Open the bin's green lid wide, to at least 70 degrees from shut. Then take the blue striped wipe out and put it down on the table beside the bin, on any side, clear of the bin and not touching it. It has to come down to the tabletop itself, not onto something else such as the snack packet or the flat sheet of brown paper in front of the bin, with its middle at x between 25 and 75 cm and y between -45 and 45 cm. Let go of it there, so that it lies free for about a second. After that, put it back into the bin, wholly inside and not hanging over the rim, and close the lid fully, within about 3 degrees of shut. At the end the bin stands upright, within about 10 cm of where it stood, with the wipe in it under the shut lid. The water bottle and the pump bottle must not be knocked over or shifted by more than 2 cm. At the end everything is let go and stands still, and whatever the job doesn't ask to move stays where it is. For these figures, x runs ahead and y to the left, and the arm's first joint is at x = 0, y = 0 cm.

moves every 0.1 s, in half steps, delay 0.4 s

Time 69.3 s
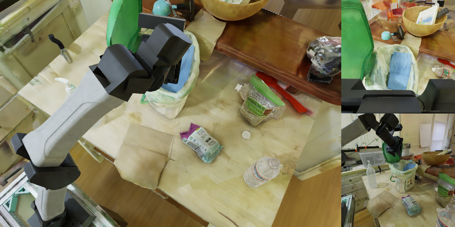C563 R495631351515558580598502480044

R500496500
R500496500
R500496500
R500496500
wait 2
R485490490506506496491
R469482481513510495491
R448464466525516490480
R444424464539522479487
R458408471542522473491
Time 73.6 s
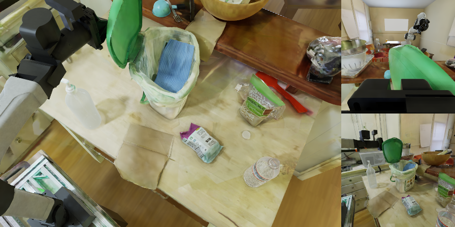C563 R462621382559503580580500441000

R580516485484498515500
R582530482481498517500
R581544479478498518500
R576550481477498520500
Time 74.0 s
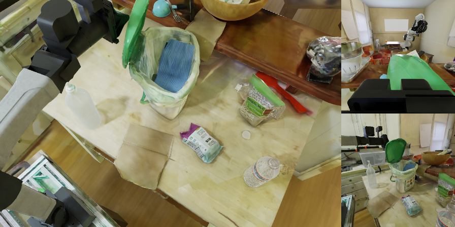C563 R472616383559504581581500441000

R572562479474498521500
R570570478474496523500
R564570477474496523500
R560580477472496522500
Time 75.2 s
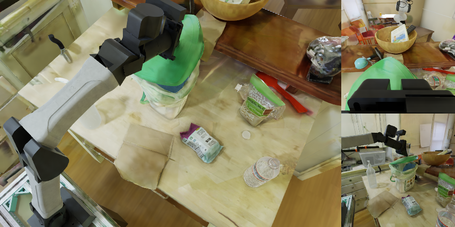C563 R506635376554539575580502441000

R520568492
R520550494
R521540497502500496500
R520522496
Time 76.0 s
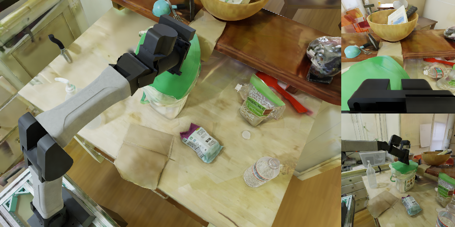C563 R510651375552545573581502441000

R477420418495500502508
R448408418492500503530
R426402432495500502518
R413410445495500502517
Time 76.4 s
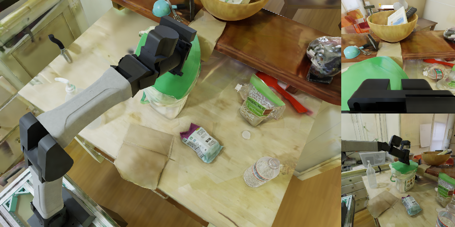C563 R511651374552544573581502442000

R411430451492500503522
R410448457491502505524
R421458456490504506513
R438464457491506505500
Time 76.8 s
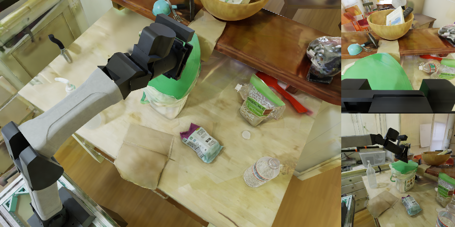C563 R505642364550549571581502441033

R453466460494508504518
R461468461496510503519
R465466466497510501510
R469462467500508500500
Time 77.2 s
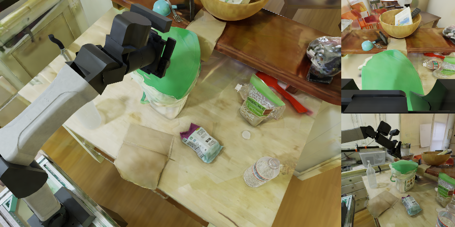C563 R492635361546553571583501444056

R474460472502508501500
R476462471502508501500
R477462474503508499500
R477464474503508499500
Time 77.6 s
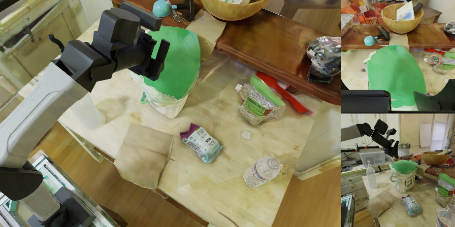C563 R486635359545557568583501444075

R476464475503508499500
R484464477504508497500
R489466477505508498500
R492468479505508498500
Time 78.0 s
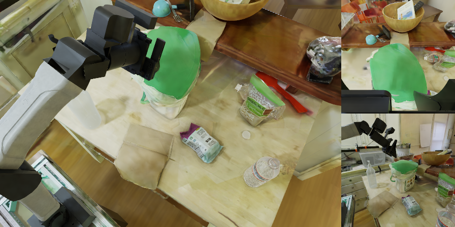C563 R484633357545559567583501444074

R494468480505508498500
R496468480506508496500
R496468480506506496500
R497472483506506496500
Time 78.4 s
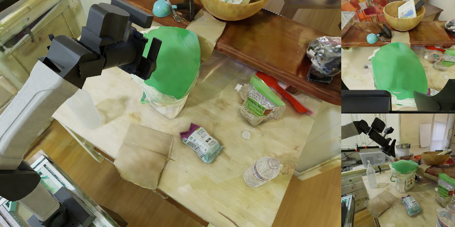C563 R482633357545560567583501444074

R499482488
R503496495
R504506500
R504508502
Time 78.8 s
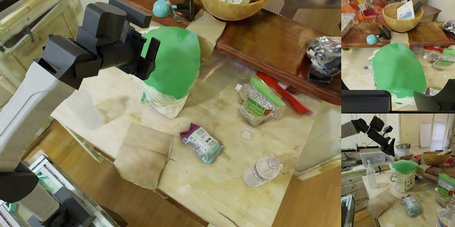C563 R481631356546559566582501443074

R503508504
R503508504
R501508503
R501508503
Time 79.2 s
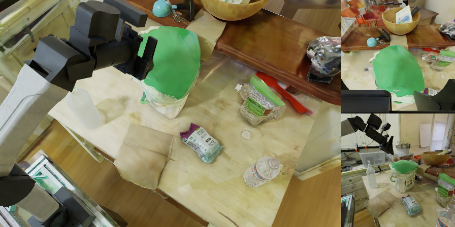C563 R481628354548557567581501441074

R501508503
R503508504
R501508503
R501508503
R501508503
R504508502
R504508502
R501506503
R501506503
R501506503
R502506501
R499504502
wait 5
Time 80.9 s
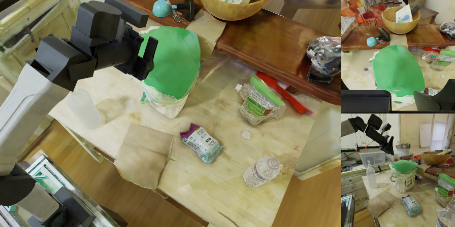C563 R481628354548557567581501441074

hold
hold
hold
hold
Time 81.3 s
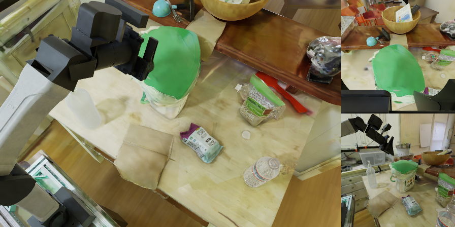C563 R481629354548557567581501441074

hold
hold
hold
hold
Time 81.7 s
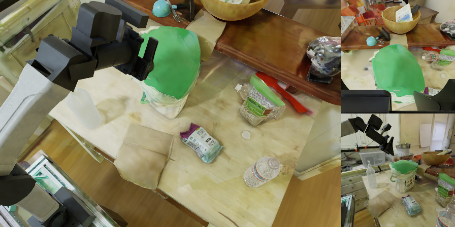C563 R481629354548557567581501441074

hold
hold
hold
hold
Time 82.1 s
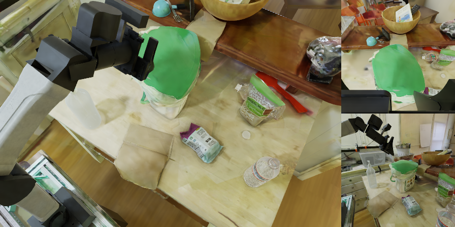C563 R481629354548557567581501441074

done
